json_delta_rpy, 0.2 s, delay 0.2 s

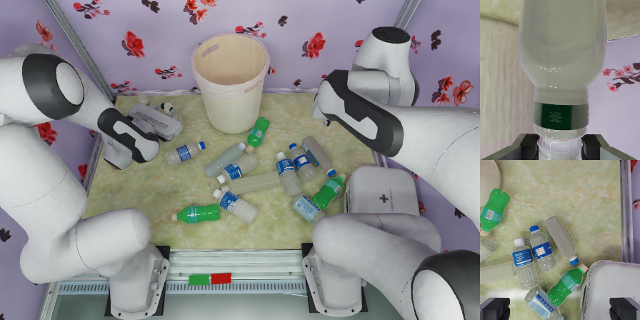R 333 -317 319, 2 0 -100, -3 -100 0, 78. L 530 248 160, 86 -51 -6, 51 86 -1, 31. Camera -127 -27 938, 48 1 -87, -1 -100 -2

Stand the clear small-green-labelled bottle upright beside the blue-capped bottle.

{"left": {"position": {"x": -0.6, "y": 0.2, "z": -1.3}, "rotation": {"roll": 0.1, "pitch": 0.3, "yaw": 0.0}, "grip": 0.70}}
